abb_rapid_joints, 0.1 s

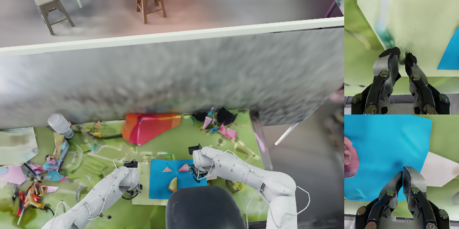R joints -17 -61 1 -83 -6 52 71, 415 -115 14, 1 1 -100, 7 -100 -1, 0. L joints 33 -41 -17 -99 15 41 -73, 364 235 20, 0 0 -100, -9 -100 0, 8. Camera 76 40 1271, 50 -3 -87, -10 -99 -2
T_ROB_R: MoveAbsJ [-16.6,-61.1,1.5,-83.1,-6.4,52.0,70.7], vmax, fine, tool0;
T_ROB_R: g_MoveTo 0.0;
T_ROB_L: MoveAbsJ [32.5,-41.0,-16.8,-99.2,15.4,41.3,-73.2], vmax, fine, tool0;
T_ROB_L: g_MoveTo 7.8;

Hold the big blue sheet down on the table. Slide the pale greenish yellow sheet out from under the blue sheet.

T_ROB_R: MoveAbsJ [-17.1,-61.3,1.3,-82.7,-6.6,51.7,70.4], vmax, fine, tool0;
T_ROB_L: MoveAbsJ [33.6,-36.2,-18.1,-99.4,13.8,37.1,-72.1], vmax, fine, tool0;
T_ROB_L: g_MoveTo 0.0;
